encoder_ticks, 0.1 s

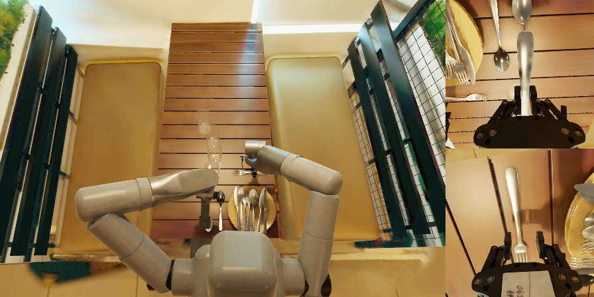R joints 112 8 -138 -78 -114 -47 -50, 445 -102 71, -4 -14 -99, -100 8 3, 33. L joints -138 33 128 -124 -21 -19 -64, 277 111 187, 0 0 -100, -1 100 0, 11. Camera 68 54 1231, 39 0 -92, 4 -100 1
3321,2136,480,1165,747,1514,1483,33,481,2427,3505,637,1810,1835,1322,11

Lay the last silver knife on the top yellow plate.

3280,2146,519,1161,645,1502,1473,32,481,2361,3469,622,1769,1896,1341,0
